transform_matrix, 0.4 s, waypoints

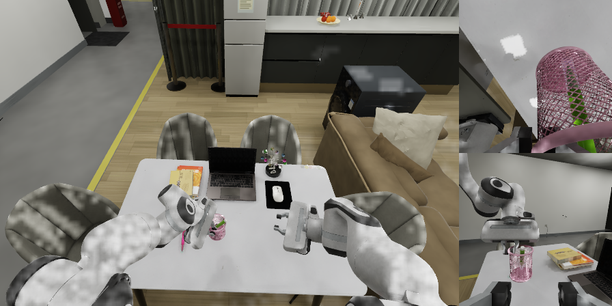R 393 -200 303, 32 93 -21, 95 -32 1, 38. L 388 61 225, -17 -60 -78, 96 -28 0, 8. Camera -44 -16 1135, 70 1 -71, 1 -100 0
right matrix: 0.054 0.947 0.315 0.393 0.199 -0.320 0.926 -0.200 0.978 0.012 -0.206 0.303; gripper: 0.038
left matrix: 0.218 0.961 -0.172 0.388 0.753 -0.277 -0.596 0.061 -0.621 0.000 -0.784 0.225; gripper: 0.008

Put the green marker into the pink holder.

right matrix: 0.068 0.949 0.309 0.381 0.196 -0.317 0.928 -0.202 0.978 -0.002 -0.207 0.310
left gripper: 0.000
